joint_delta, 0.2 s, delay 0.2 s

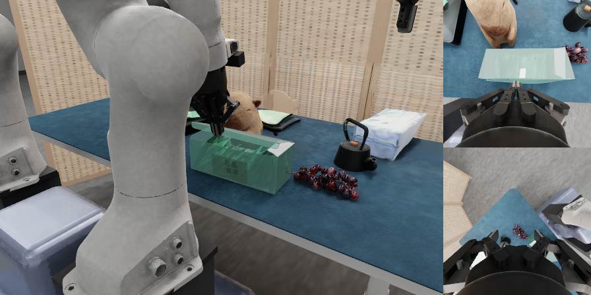R joints -23 -23 -19 -130 -8 107 50, 305 -560 364, -1 1 -100, -73 69 1, 85. L joints -7 10 -54 -138 39 144 -139, 268 -189 137, 26 1 -97, 3 -100 0, 2. Camera -301 -589 392, 76 52 -40, 56 -83 0

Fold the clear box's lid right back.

L483528526506542506472499
